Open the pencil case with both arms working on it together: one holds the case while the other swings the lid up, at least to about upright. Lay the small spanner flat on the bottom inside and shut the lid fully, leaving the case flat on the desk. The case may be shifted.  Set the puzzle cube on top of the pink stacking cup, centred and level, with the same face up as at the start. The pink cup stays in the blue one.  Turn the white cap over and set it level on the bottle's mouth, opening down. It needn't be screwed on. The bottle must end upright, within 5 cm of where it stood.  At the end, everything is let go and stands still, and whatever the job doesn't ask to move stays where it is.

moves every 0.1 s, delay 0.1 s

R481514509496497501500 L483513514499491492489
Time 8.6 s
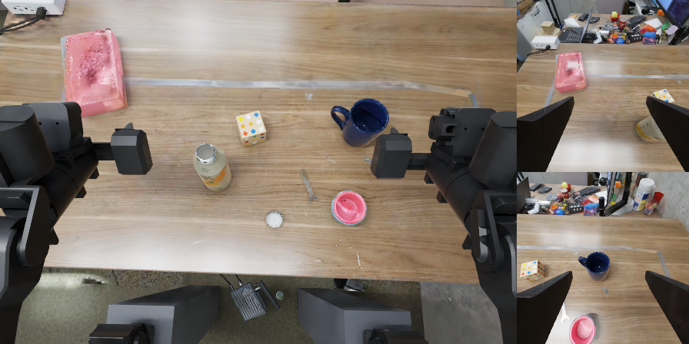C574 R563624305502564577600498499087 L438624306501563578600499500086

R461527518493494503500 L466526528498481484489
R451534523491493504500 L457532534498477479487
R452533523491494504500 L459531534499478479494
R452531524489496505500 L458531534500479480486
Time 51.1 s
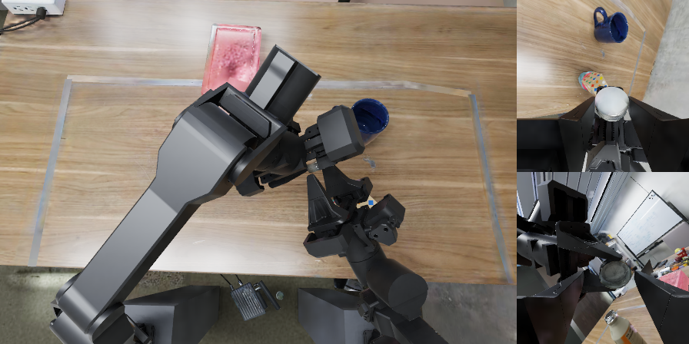C574 R522625289451464579547566559060 L522625291559580513578440518035

R528508495490511487500 L454516501525505509500
R531501499490513485500 L442521501532506513500
R534502501489515483500 L442519501532506513500
R538501501488515482500 L443519499531506514500
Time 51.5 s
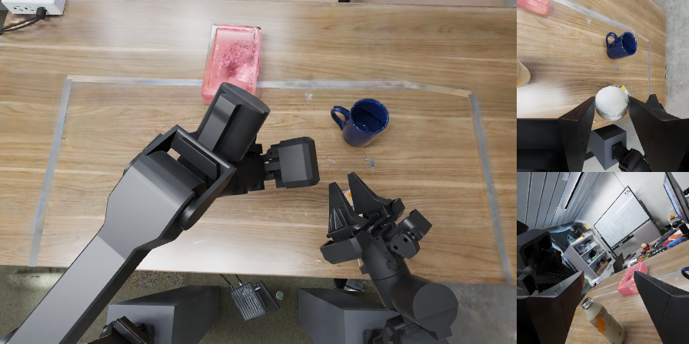C574 R533628286459487590567563540059 L504631291551579534585448493035

R539501501486515482500 L444520500530505515500
R541501501485515482500 L447518498530504515500
R541503500483514483500 L449516497531504515500
R525501500490509490500 L451514497530503516500
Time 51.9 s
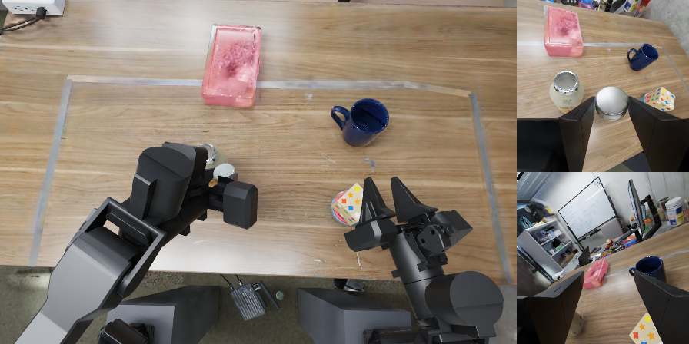C574 R549629286478514597586549512059 L482638291542567561591473468035

R509499500497503497500 L453514497530502517500
L473509497518501511500
L491504499506500504500
hold
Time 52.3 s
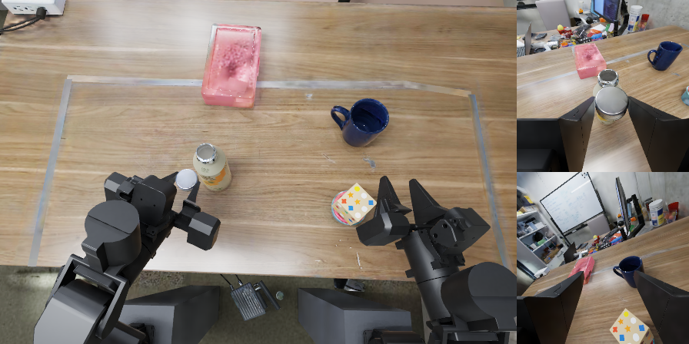C574 R553629286484521596590544505059 L468642290535551579591501459035

hold
hold
hold
L505500512
L510501525
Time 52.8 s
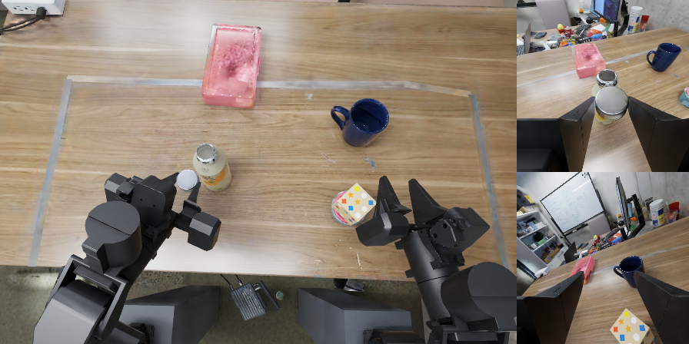C574 R553629286484521596590544505059 L469642290535551579592500460035

L512501530
L512501530
L510504525
L508506520
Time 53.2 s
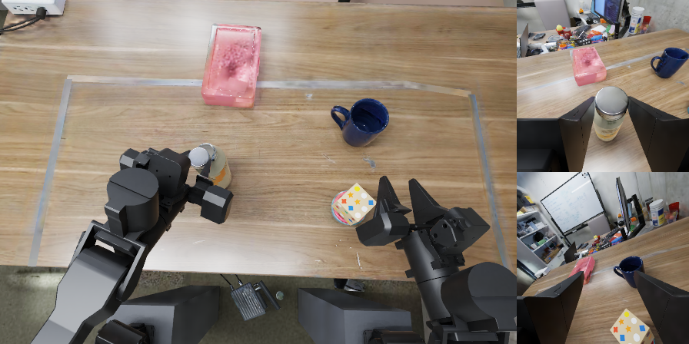C574 R553629286484521596590544505059 L473643301534551579592500460035

L504504510
L502501503
hold
hold
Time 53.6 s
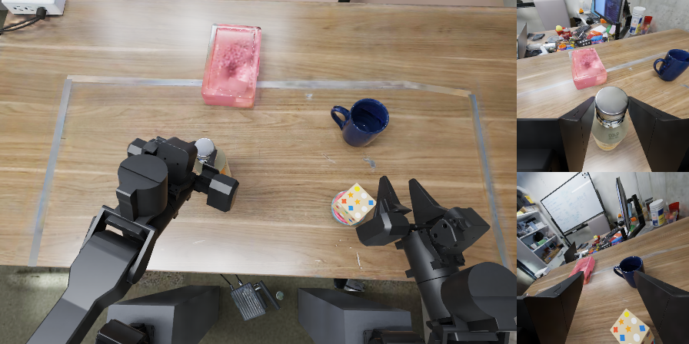C574 R553629286484521596590544505059 L475644305534551579592500460035

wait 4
L500503500
L500504499
L500504500
L499504500
L500504500
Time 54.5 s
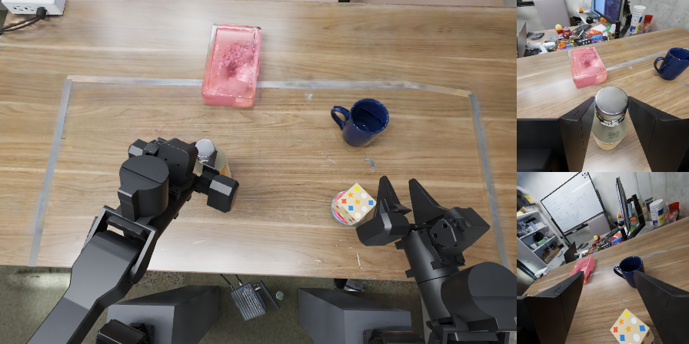C574 R553629286484521596590544505059 L475645305534551579592500460035

L499505500
L499503500
L499503500
L500502500
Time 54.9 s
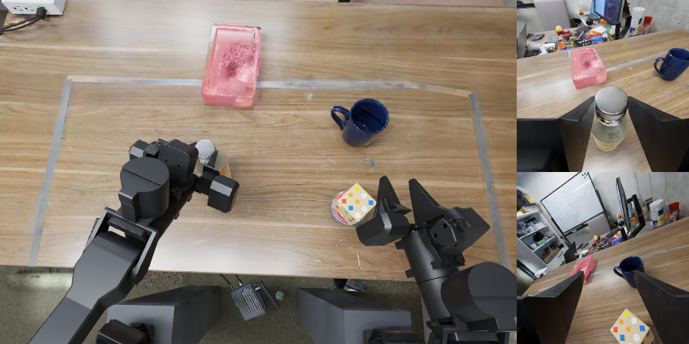C574 R553629286484521596590544505059 L475646305534550579592500460035

hold
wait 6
L500501500500500499521
L500500499500500499521
L500500500500500500513
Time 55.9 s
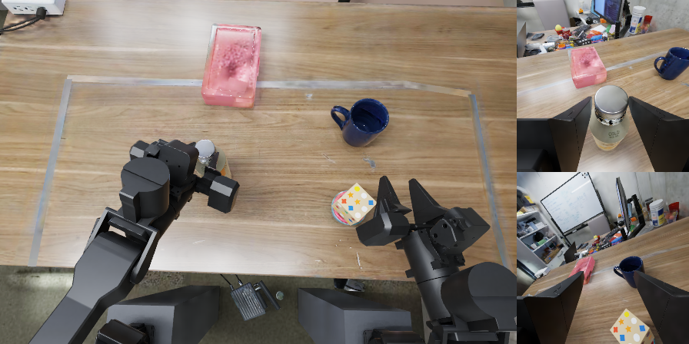C574 R553629286484521596590544505059 L475647305534551579592500460051

L501497501
L496493490
L492491480500500499505
L488487475500500500507
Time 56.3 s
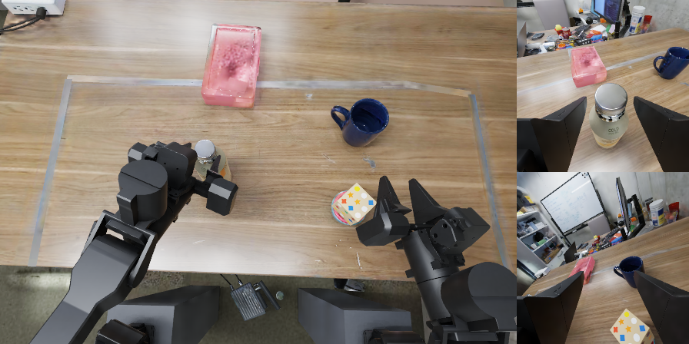C574 R553629286484521596590544505059 L474646303535551579592500460056

L488484474500500500506
L488478472
L488475471
L493484482
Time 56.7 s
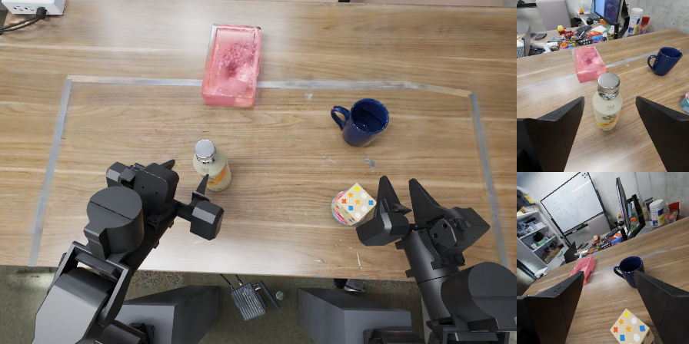C574 R553629286484521596590544505059 L469639292535551579592500460061

L497495494
hold
hold
hold
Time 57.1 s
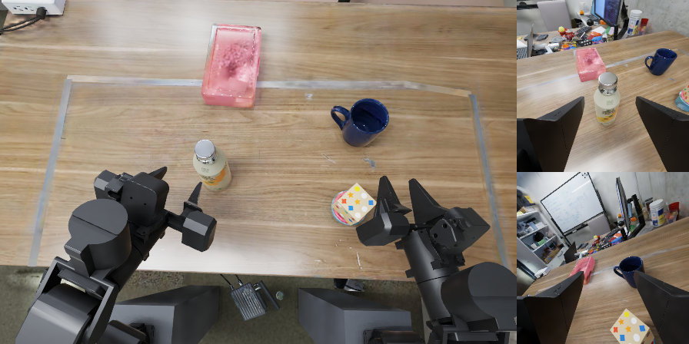C574 R553629286484521596590544505059 L468636289535551579592500460061

hold
hold
hold
hold
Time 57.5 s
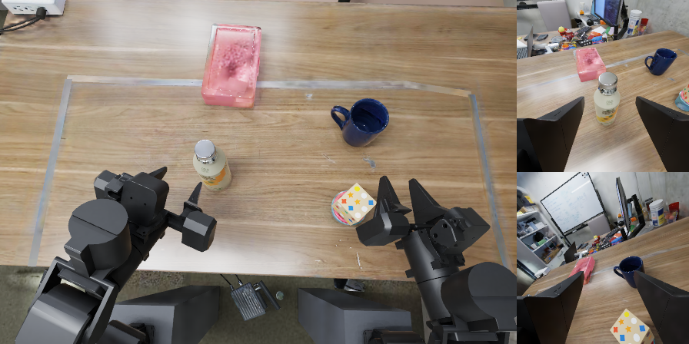C574 R553629286484521596590544505059 L468636289535551579592500460061

hold
hold
hold
hold
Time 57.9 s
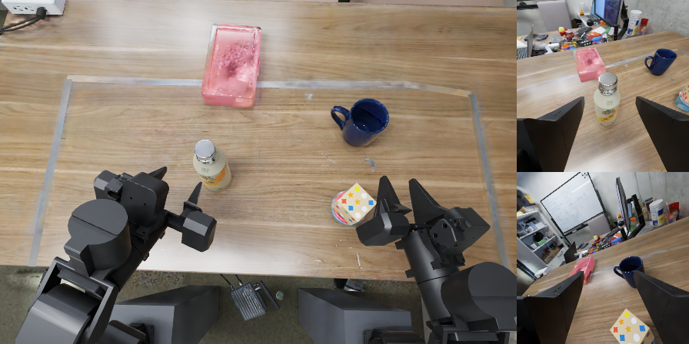C574 R553629286484521596590544505059 L468636289535551579592500460061

hold
hold
hold
hold
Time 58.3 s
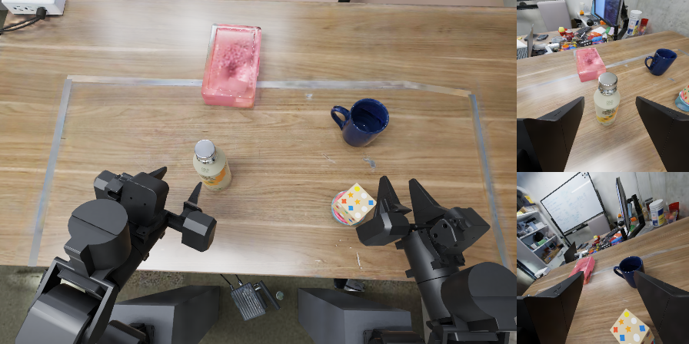C574 R553629286484521596590544505059 L468636289535551579592500460061

done
